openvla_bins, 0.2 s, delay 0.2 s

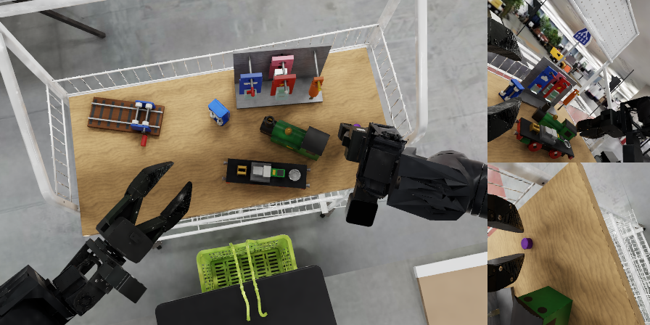R 236 -68 943, 9 -28 95, -98 -17 4, 31. L -113 22 817, 63 -73 25, 51 64 58, 57. Camera 979, 0 -23 -97

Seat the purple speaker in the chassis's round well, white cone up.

128 128 128 128 128 128 0 128 128 128 128 128 128 153
